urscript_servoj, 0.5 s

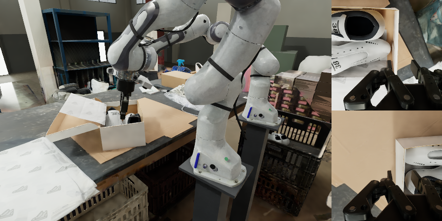R joints 30 47 14 -69 -7 122 -9, 601 200 168, 6 12 -99, -77 64 4, 43. L joints -15 -26 37 -161 36 142 -62, 364 444 179, 11 13 -99, -80 60 -1, 42. Camera -290 937 540, 58 -71 -39, -77 -64 1
servoj([0.5221, 0.8130, 0.2452, -1.2046, -0.1295, 2.1252, -0.1530]) # right
rq_move(131) # right
servoj([-0.2534, -0.4618, 0.6426, -2.8055, 0.6280, 2.4805, -1.0820]) # left
rq_move(133) # left

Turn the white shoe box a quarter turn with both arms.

servoj([0.5804, 0.9238, 0.2276, -1.0154, -0.1625, 2.0715, -0.1635]) # right
rq_move(132) # right
servoj([-0.2549, -0.4618, 0.6435, -2.8054, 0.6289, 2.4802, -1.0833]) # left
rq_move(135) # left
